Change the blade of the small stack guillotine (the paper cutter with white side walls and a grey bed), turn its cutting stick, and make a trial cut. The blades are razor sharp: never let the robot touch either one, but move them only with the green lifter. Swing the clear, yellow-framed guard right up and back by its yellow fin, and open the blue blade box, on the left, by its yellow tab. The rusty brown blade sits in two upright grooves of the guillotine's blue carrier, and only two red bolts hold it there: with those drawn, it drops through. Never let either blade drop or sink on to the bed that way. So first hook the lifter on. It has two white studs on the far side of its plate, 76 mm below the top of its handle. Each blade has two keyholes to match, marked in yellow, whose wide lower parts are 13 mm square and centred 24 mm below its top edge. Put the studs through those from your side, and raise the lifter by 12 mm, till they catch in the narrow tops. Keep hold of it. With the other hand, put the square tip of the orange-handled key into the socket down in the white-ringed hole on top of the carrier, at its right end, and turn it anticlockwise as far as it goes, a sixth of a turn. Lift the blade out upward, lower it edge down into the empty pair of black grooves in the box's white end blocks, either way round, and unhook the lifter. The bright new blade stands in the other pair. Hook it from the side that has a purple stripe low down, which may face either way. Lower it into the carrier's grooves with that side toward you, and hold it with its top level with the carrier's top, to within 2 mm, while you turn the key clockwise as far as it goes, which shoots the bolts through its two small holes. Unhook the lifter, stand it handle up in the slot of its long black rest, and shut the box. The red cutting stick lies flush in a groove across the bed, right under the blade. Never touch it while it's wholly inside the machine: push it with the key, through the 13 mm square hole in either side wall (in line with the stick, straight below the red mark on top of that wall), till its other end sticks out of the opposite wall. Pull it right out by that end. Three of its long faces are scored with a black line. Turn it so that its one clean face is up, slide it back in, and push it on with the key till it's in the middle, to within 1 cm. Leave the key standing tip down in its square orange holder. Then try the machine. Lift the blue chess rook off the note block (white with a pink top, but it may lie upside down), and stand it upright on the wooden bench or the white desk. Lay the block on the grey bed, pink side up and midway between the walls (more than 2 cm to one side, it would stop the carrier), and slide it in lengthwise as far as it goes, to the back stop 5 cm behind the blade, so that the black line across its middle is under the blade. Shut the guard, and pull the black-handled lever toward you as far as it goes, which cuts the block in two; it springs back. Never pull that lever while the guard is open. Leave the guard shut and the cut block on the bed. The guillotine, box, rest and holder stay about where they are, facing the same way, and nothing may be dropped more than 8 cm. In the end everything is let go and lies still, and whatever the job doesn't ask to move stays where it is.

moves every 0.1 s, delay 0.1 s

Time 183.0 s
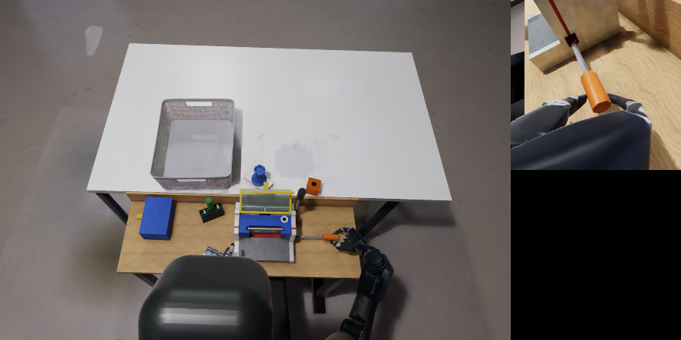C562 R571796341415549519536529589024e570766259 L482766324538529588538409514025e426775233

R490501500
R490501500
R490501500
R490501500
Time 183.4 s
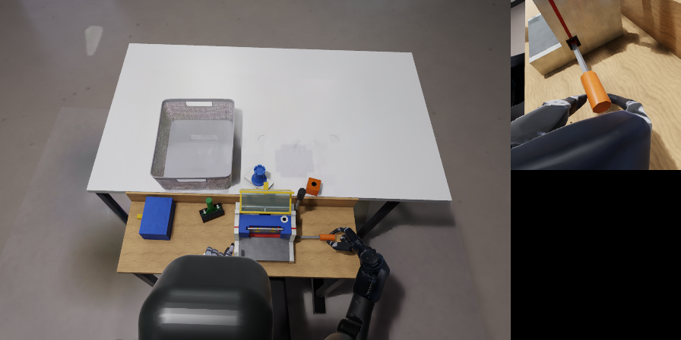C562 R568796341415549519536529589024e569767259 L482766324538529588538409514025e426775233

R493501500
R496501500
R497500500
R497500500
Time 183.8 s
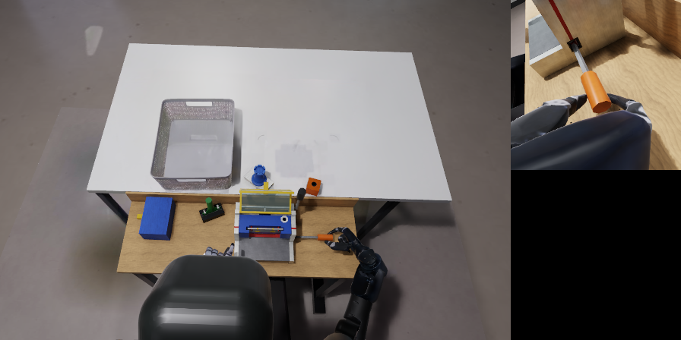C562 R567796341414548518536529589024e568767258 L482766324538529588538409514025e426775233

R497501500
R497501500
hold
hold
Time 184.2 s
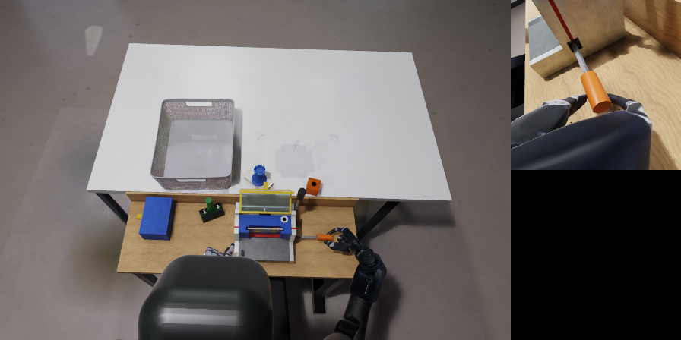C562 R566796341414548518536529589024e567768258 L482766324538529588538409514025e426775233

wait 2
R497500501
R495500501
R493500501
R492500502500499500490
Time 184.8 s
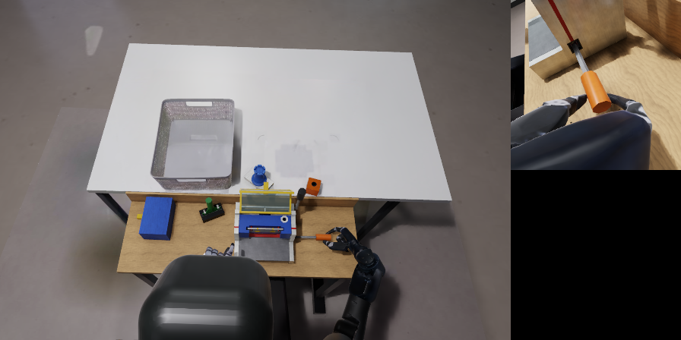C562 R565796341415549518536529589024e566768258 L482766324538529588538409514025e426775233

R492501502
R492500502
R495500501
R497500501
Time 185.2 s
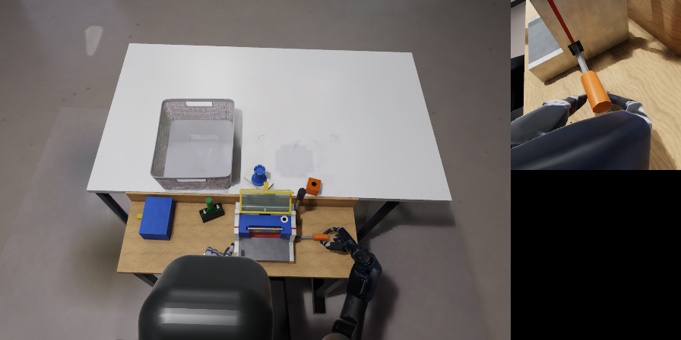C562 R562797341414549517535529589024e566768259 L482766324538529588538409514025e426775233

R515500501
R530499501
R529499500
R532491503501499496490
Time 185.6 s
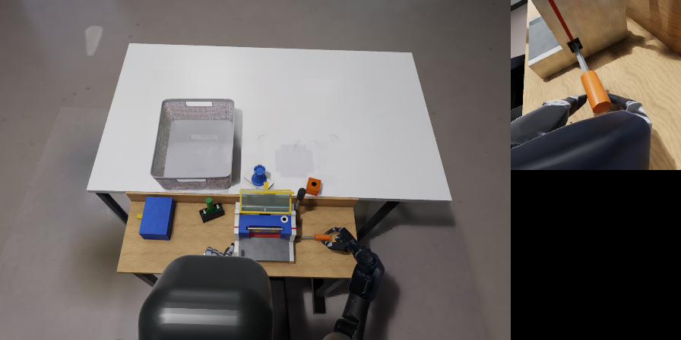C562 R566797341414548517534530589024e567767259 L482766324538529588538409514025e426775233

R532484506503497495490
R527470512505495489490
R520460515507494484490
R511454518509492482490
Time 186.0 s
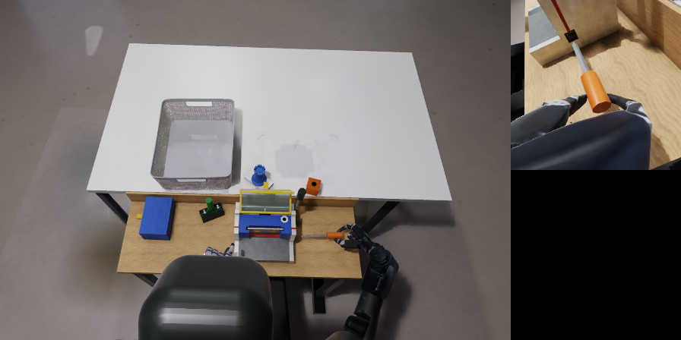C562 R575792343418555515533524591024e575763261 L482766324538529588538409514025e426775233

R508455518509492483490
R504457518509493483490e520483512
R501459518509493483490e519482513
R500460519509493482490
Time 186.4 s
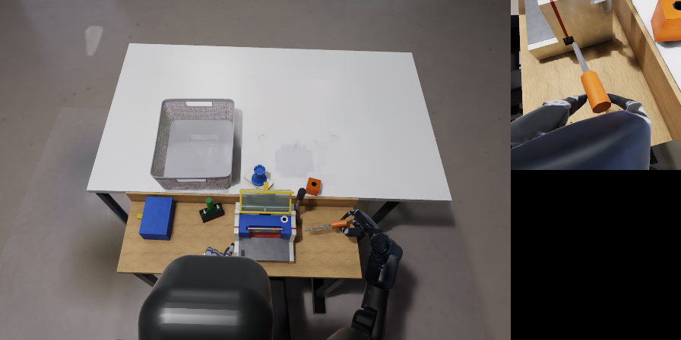C562 R576776349433573513524506597024e581758266 L482766324538529588538409514026e426775233

R499460520509493482490
R494460520509492483490
R493461519509492483490
R493461519509492483490
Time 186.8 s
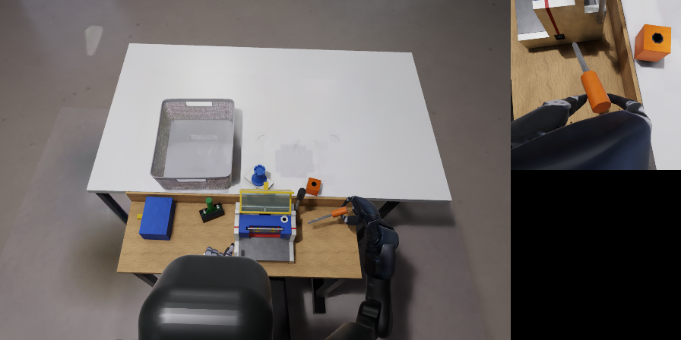C562 R574765355449585515516493598024e584753271 L482766324538529588538409514026e426775233

R493460519508493483490
R493460520509493483490
R493460520509492483490
R491466520509492483490
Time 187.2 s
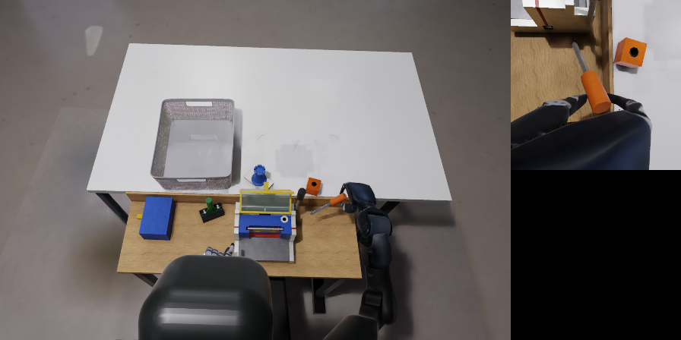C562 R571751363470594519501480598024e586746280 L482766324538529588538409514026e426775233

R490469521509492483490
R487474522509492483490
R485476523509492484490
R484477523509492484490
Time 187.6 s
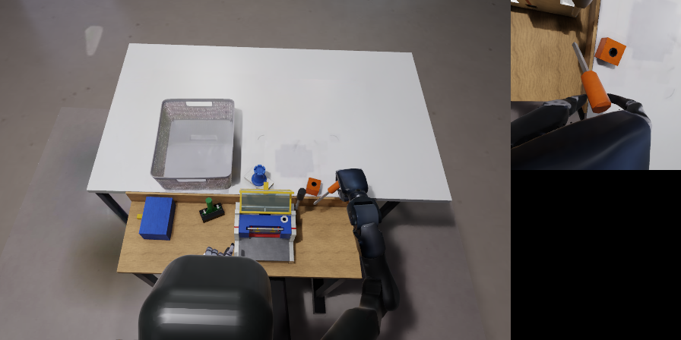C562 R567744370489596525486473595024e586741286 L482766324538529588538409514026e426775233

R484478523509493484490
R483479523508493484490
R482480522508492485490
R488485515505495491490
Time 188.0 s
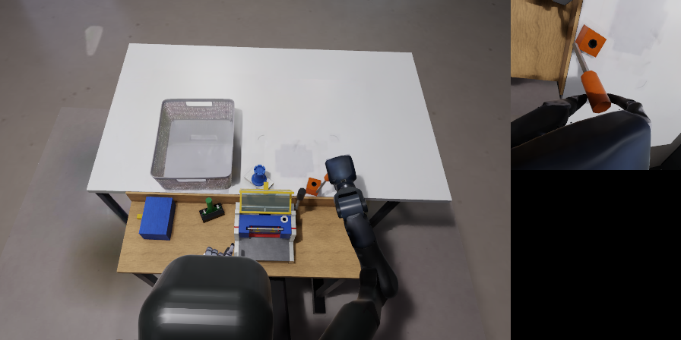C562 R562738378509593535470469590024e585737293 L482766324538529588538409514026e426775233

R490489514505496492490
R490493515506495489490
R489495512504495491490
R495501506502498496490
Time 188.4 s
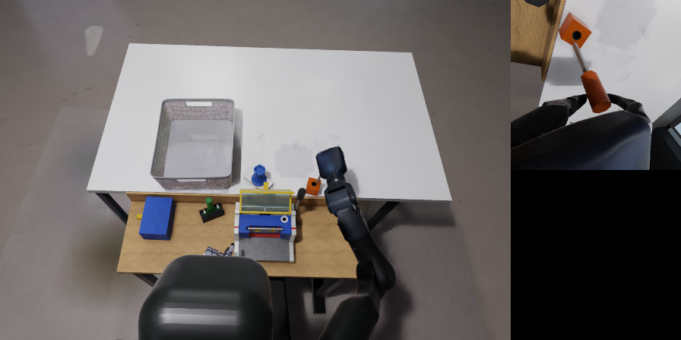C562 R558735383519589542459468586024e583735297 L482766324538529588538409514026e426775233

R499505503
R500510501e502501497
R500511500e503501497
R503507500
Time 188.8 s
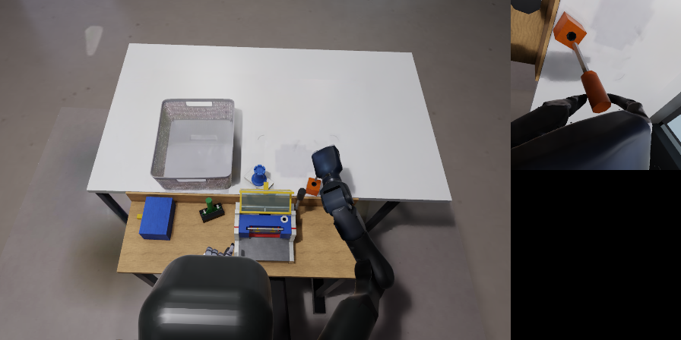C562 R556736385521587544456468584024e582735297 L482766324538529588538409514026e426775233

R503506500
R502507500
R502508500
R502505500
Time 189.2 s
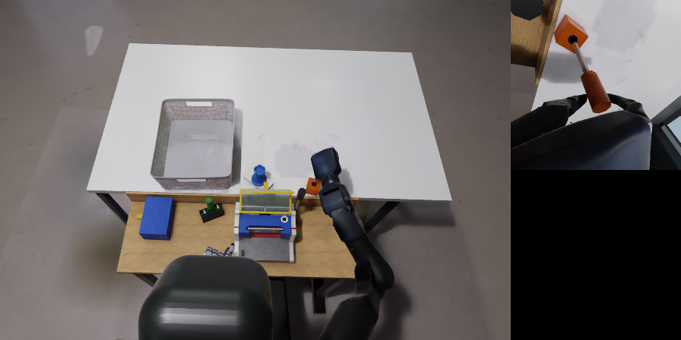C562 R556739385521587544457468584024e582736296 L482766324538529588538409514026e426775233

R502502500
R502500501
R502500501
hold
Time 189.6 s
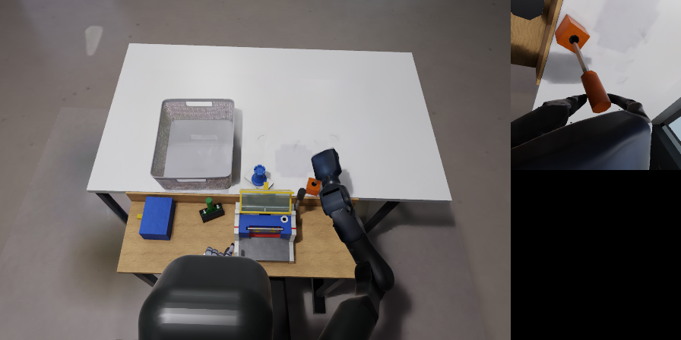C562 R556740385521588544457468584024e582736296 L482766324538529588538409514026e426775233

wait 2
R500502500
R499505500499500501490
R499507499
R498508499498500501490
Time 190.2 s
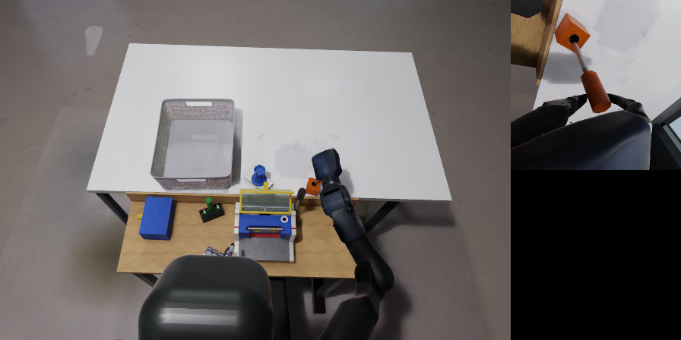C562 R557741385521588543458468585024e582737296 L482766324538529588538409514026e426775233

R497506499
R498503500
R498501500
hold
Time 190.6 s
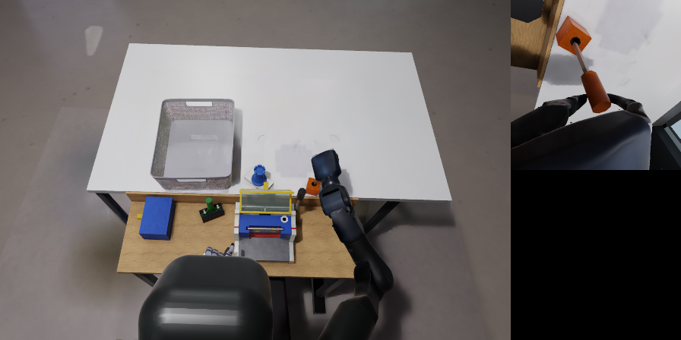C562 R556742385520588542458469585024e582737295 L482766324538529588538409514026e426775233

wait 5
R500504499
R500507499
R500509500
R500509500
R500507499
R499507499
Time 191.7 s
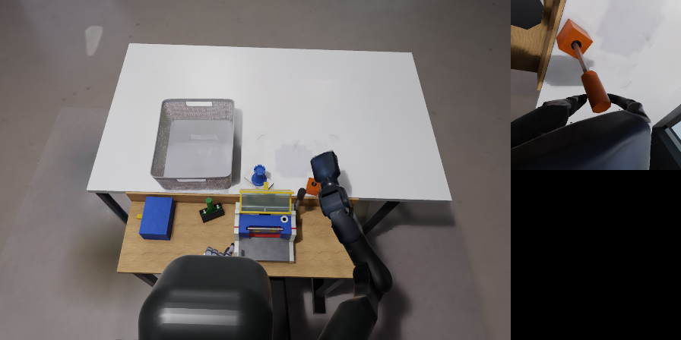C562 R556745385520588542458469585024e581738295 L482766324538529588538409514026e426775233

R499508499
R500506500
R500503500
hold
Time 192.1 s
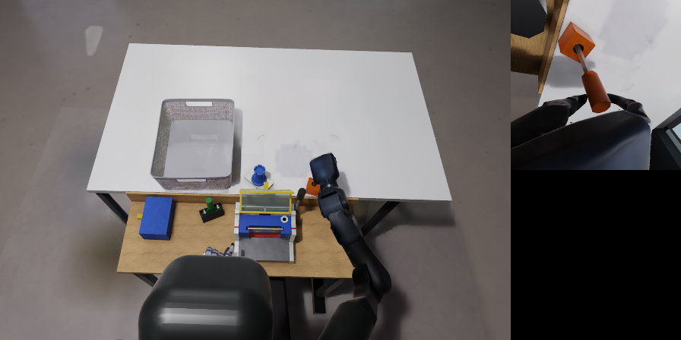C562 R556747384520589542458469585024e581739294 L482766324538529588538409514026e426775233

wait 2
R500507500
R500514500
R500517500
R500515500
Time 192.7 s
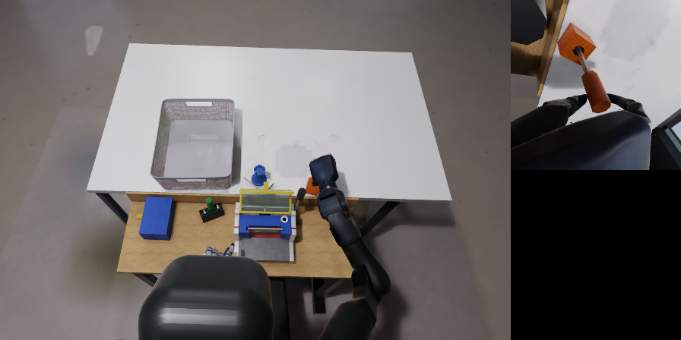C562 R556750385520588542458469585024e581741293 L482766324538529588538409514026e426775233

R500508500500500500514
R500504499500500500511
R500500500500500500507
hold
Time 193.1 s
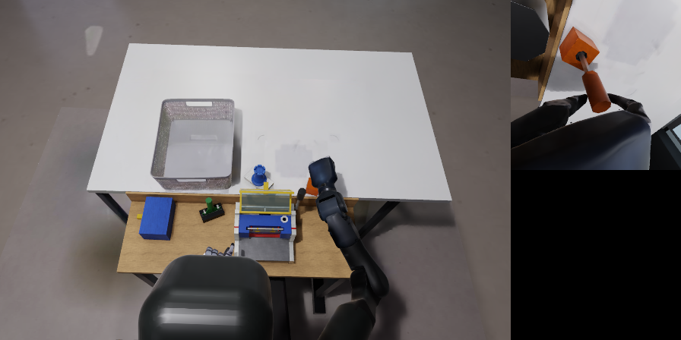C562 R556753385520589542458469585024e580742292 L482766324538529588538409514026e426775233

hold
hold
R500500500500500500516
R500500500500500500516
R500500500500500500509
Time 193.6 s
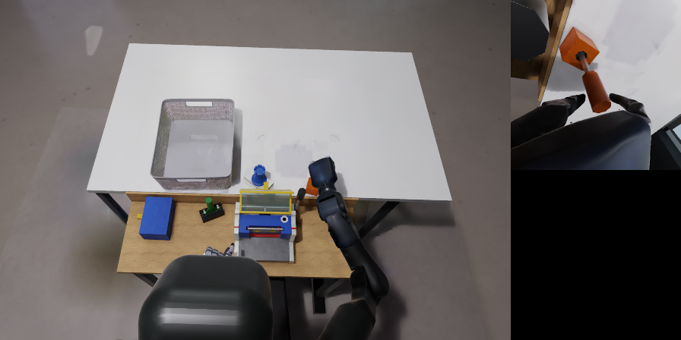C562 R556753385520589542458469585033e580742292 L482766324538529588538409514026e426775233

hold
hold
hold
R505484497
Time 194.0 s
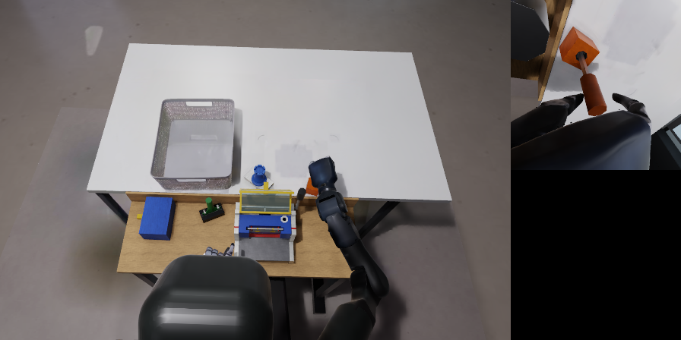C562 R556753385520589542458469585036e581742292 L482766324538529588538409514026e426775233

R510468494
R496466493498494500496
R482470494495489499500
R485483497496492498500
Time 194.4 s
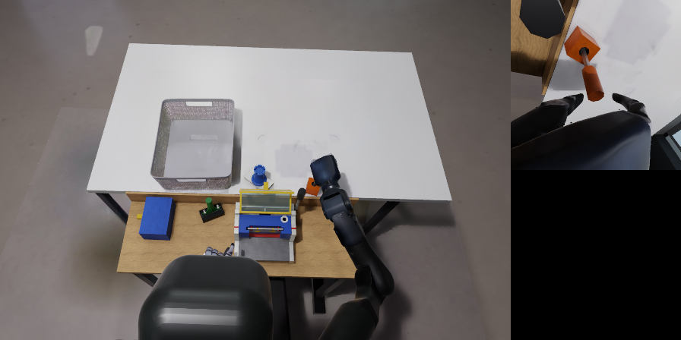C562 R555746382517591538454473585036e583738294 L482766324538529588538409514026e426775233

R480489499497491499495
R471496497494488500495
R472498497494489499500
R470495498494489499493
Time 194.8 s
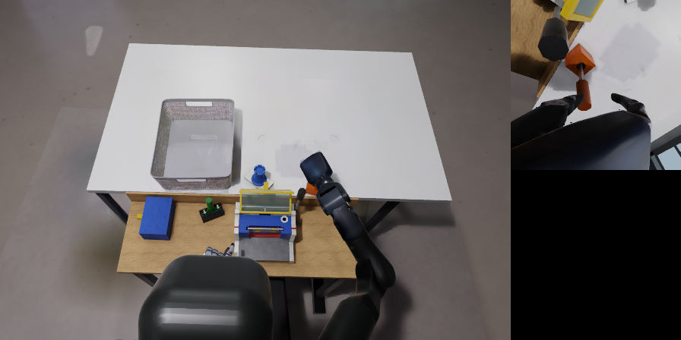C562 R546743380512593534442479579034e582734298 L482766324538529588538409514026e426775233

R464497497492487500493
R468496498494489500500e495480516
R468495499495489500494e495477516
R468492499494487500493
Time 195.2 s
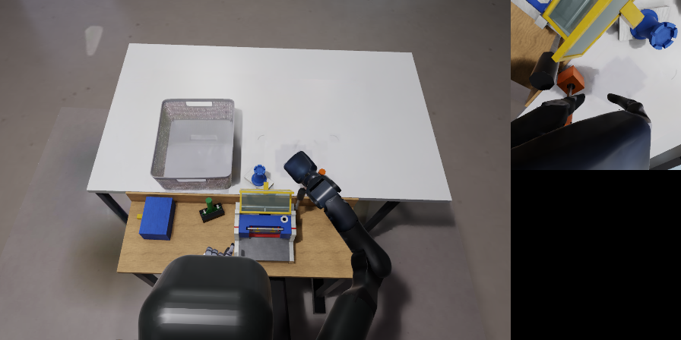C562 R532744378507597525429487569026e579729304 L482766324538529588538409514026e426775233

R475490501495490500500
R470493500495489500493
R463497497493487500493e486476518
R467497498494489500500e488474517
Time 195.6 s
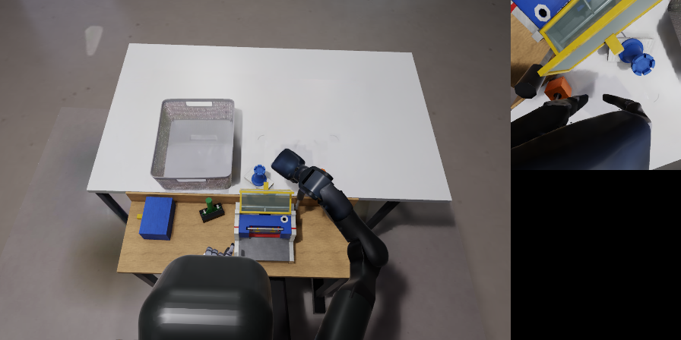C562 R521744378503599516419493559016e575723309 L482766324538529588538409514026e426775233

R470490501496489500500
R466490500495487501500
R470495500495489500500
R469497498495490501494e482477514
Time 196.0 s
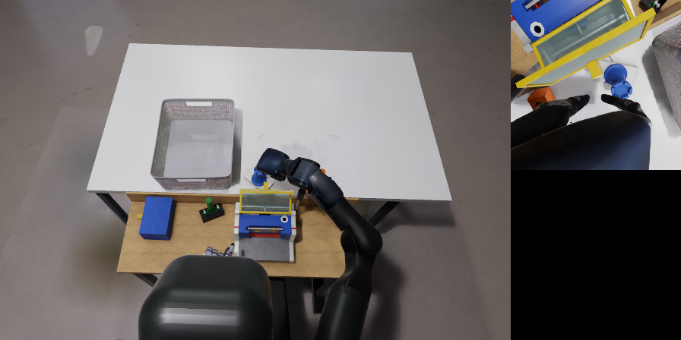C562 R509743377501600507410498544014e569714316 L482766324538529588538409514026e426775233

R473499497495492501494e485476512
R480495501498494500500
R487492502500496500505
R493501499e499485503
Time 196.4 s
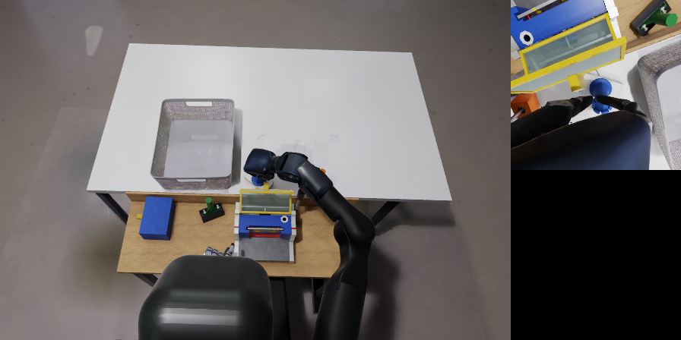C562 R501744376500600502407499536004e564709319 L482766324538529588538409514026e426775233

R497506498e503489501
R501504499
R501502500500500501500
R501505499
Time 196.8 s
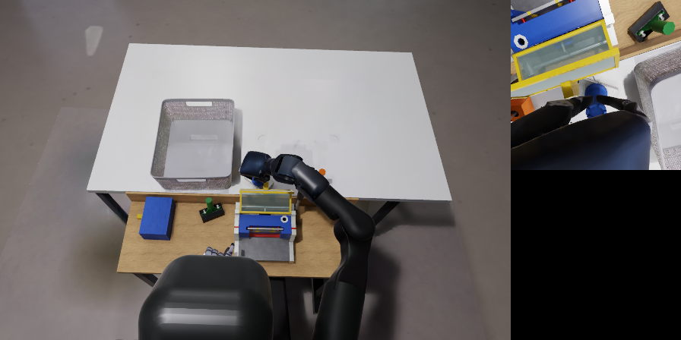C562 R499746375500600501406499534004e564706320 L482766324538529588538409514026e426775233

R501508498e503493500
R500509497e503492500
R502502500
R501496502
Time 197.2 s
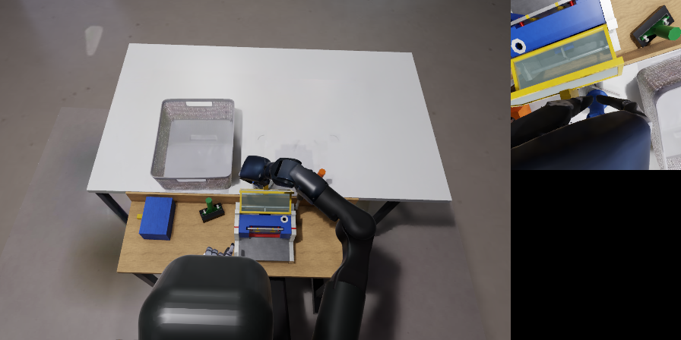C562 R499750374500600500406500533004e564705320 L482766324538529588538409514026e426775233

R501498501
R501499501
R501498501
hold
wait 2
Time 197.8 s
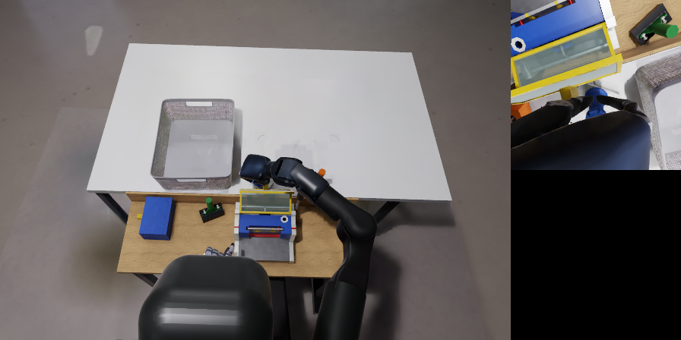C562 R499749374500600501406500534004e565705320 L482766324538529588538409514026e426775233

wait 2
R500504492
R500509484
R501506479503498498500
R504503479506498496500e516496494
R504498479508497496500e517492494
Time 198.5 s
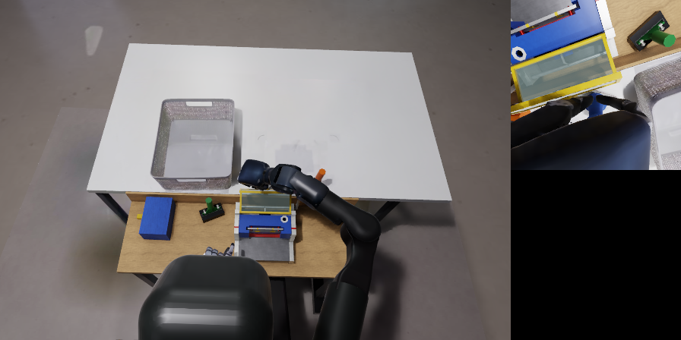C562 R497750369500600505406498533004e568706318 L482766324538529588538409514026e426775233

R504495478509496496500
R504497476509496496500
R503500473508496496500
R503505470508496496500
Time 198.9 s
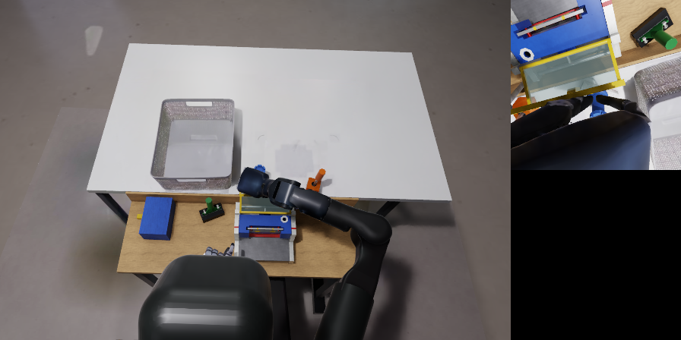C562 R498746362504598519405498530004e573704316 L482766324538529588538409514026e426775233

R503507469509496496500
R502511467509496496500
R502515466509495496500
R502518467508495496500
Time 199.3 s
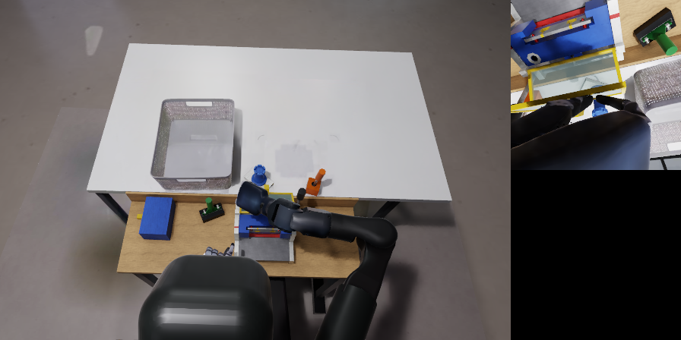C562 R498746354506593536404496526004e577706314 L482766324538529588538409514026e426775233

R502521468507496496500e503535489
R503524471506497496500e501541487
R501528472504497497500
R500530473503497496500
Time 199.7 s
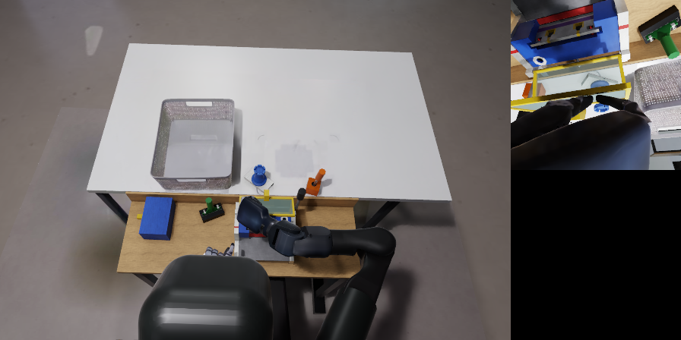C562 R498749344508585553402496521004e578717310 L482766324538529588538409514026e426775233

R500527476503497496500e499538484
R501529478503497496500e500542480
R501532479503498497500
R502534481503498497500
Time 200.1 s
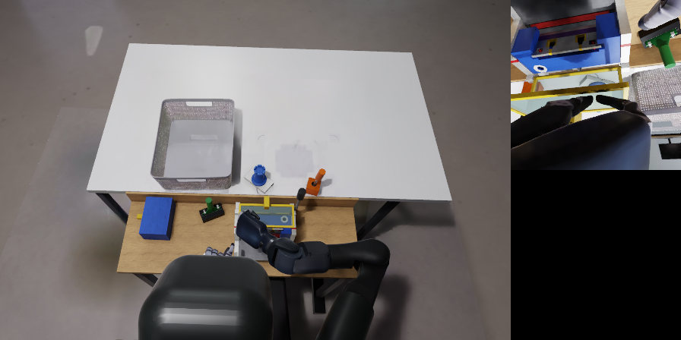C562 R498753340508578562402496517004e578726305 L482766324538529588538409514026e426775233

R503533484504499497500
R503531488505499497500e502532476
R504531491506499497500e502531474
R504533493506500497500
